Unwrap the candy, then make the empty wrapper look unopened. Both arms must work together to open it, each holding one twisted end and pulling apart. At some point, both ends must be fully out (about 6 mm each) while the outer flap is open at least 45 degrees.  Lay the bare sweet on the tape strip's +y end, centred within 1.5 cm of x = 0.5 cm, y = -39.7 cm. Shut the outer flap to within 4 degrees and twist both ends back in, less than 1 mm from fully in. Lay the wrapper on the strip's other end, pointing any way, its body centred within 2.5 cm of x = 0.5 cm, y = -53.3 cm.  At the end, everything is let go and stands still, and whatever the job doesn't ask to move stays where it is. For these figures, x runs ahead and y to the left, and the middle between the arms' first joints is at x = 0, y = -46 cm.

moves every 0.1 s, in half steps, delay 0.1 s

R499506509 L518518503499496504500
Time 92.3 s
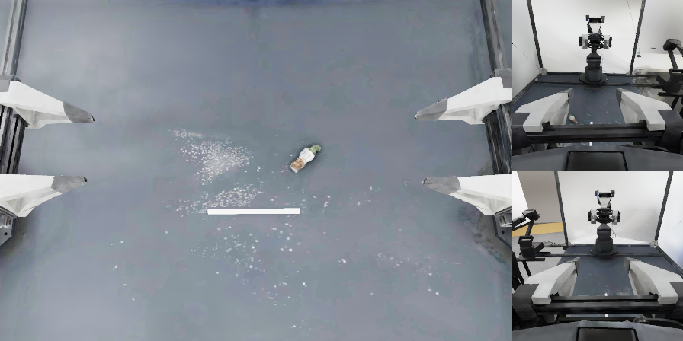C573 R538618291400494497497500600063 L454621291600498500500495400062

R501518516501496498500 L517518501
R499528530505496496500 L528530502497496505500
R499532525508494493500 L519520500
R499550532511490488500 L531534505497494505495
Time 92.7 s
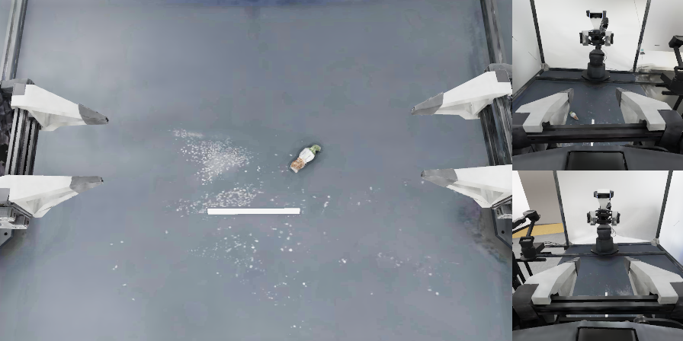C573 R538621293400495494494502600063 L458625293600502503503494400062

R501560550511492488500 L542546506499490509495
R498558542509492489500 L543548504499490509500
R499558538505488488492 L545546505498490507500
R498560536502484487492 L550542508498490507500
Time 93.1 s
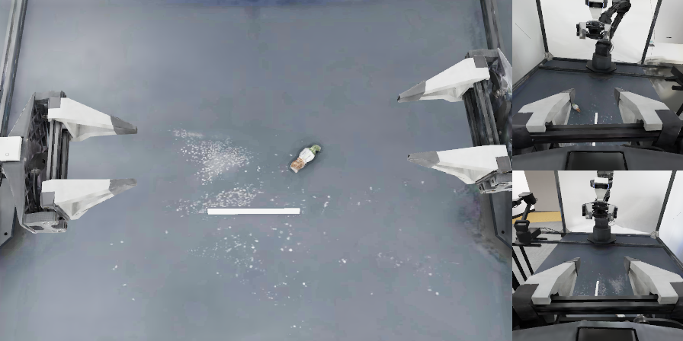C573 R538629301400501491491497600062 L464634294599508509509493401058

R500564548502486487495 L557544510498488507500
R498562549503486489500 L559542509496486507493
R496556549505486488500 L559542509497486509493
R494554550505486488500 L561542509497486509495
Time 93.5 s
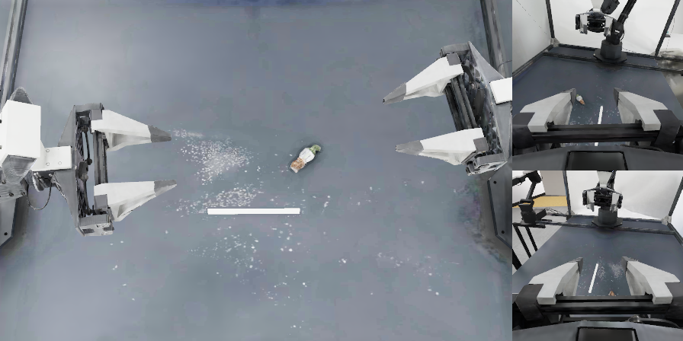C573 R538643308402512482481497598056 L472645296597517516518492402054

R494534535505492494500 L544524506499490504500
R494532535505490494492 L543524504499490504495
R491540540507486489492 L550532506498488507500
R492552550509486487495 L557542508497486509500
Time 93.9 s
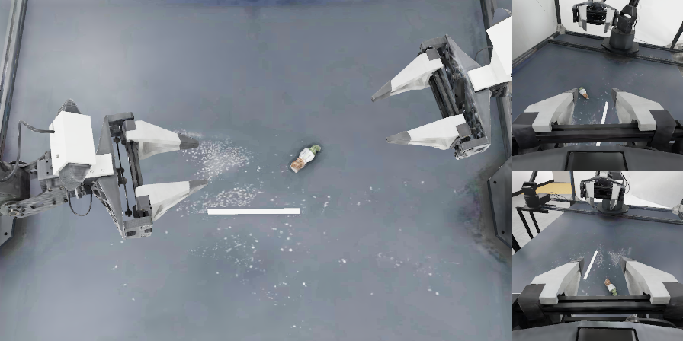C573 R538652314405519474473497596051 L480654298594524523526492404048

R492556548509484487495 L559544509497484511495
R491556545508484485495 L559544509495484512500
R491548538509486487500 L552536507497486509500
R490548536510484484495 L552538507495484512495
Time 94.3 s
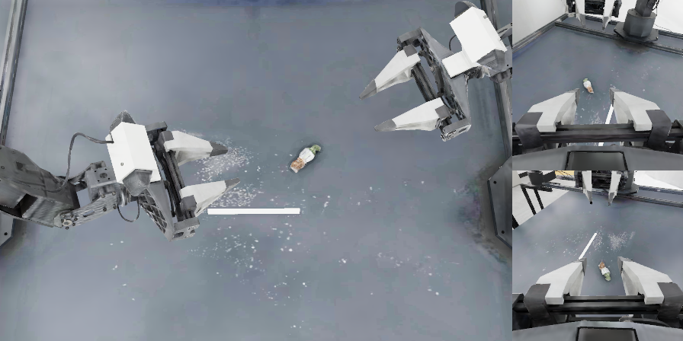C573 R537665321412531465462497592044 L489667301588535533538493408043

R489554539511482482495 L555542508494480514500
R490538530510486486500 L543524504495486510500
R489534524510486486500 L539520505495486510500
R489534520510484484500 L539518505495484510500
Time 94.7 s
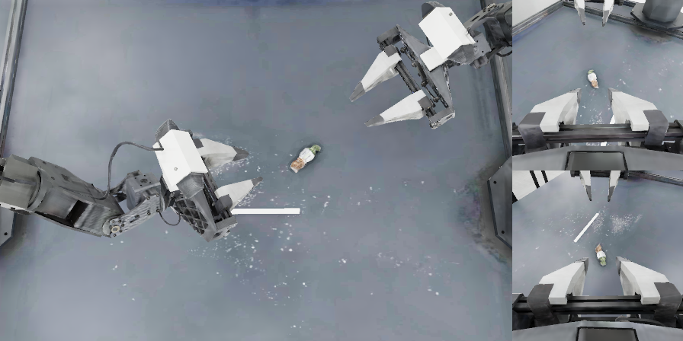C573 R536674326419541458453497588040 L496676303579545541548496412039

R488526514507486489500 L534512502496488507500
R486520508507486489493 L530506503495488506493
R487516506507488489493 L528504502495488506493
R485512505509488489495 L528500502495488506495
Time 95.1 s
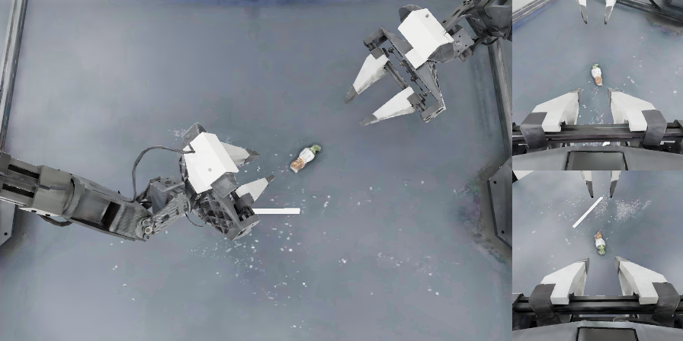C573 R535680328426548453446499584036 L499682305572551547555499417035

R489504503506492494500 L522490497496494501500
R488500502507492496500 L520488496496494501500
R488500502507492496500 L518486497496494501500
R485502500506492494500 L520488496496494501500
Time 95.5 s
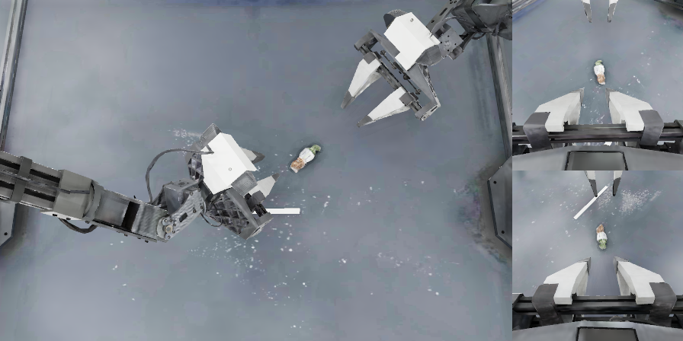C573 R535683328432554450441500581033 L501686306565557551561501420032

R485500500505494496500 L520486496
R485500498505492496500 L520486498498496501495
R485500498506490494500 L520486498497494503495
R487496498505494496500 L518480499
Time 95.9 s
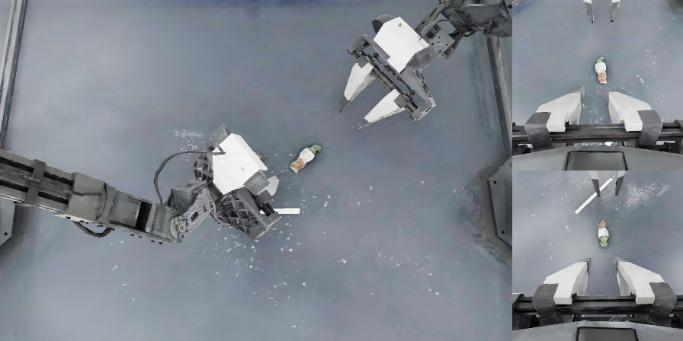C573 R534686328437558449438501578033 L502688307561560552563503422029

R489490499 L516476497498498494500
R492488500 L513472496500500492500
R490488501 L513470496500502494500
R492486500 L513472494500502494500
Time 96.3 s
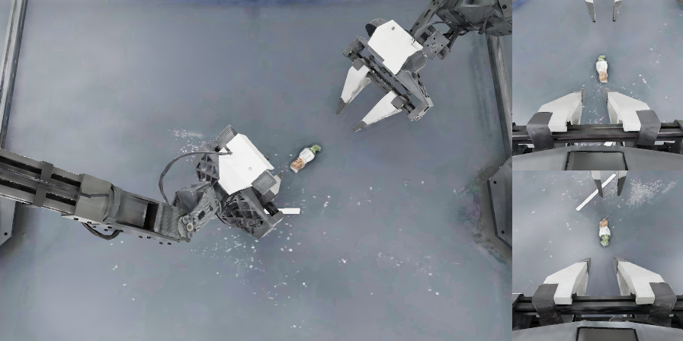C573 R534686328439559448436502577033 L502689307559561553565504424028

R492486500 L513472494500502494500
R490486503 L513470496500502492500
R492486500 L513470496500502492500
R492486500 L513470496500502494500
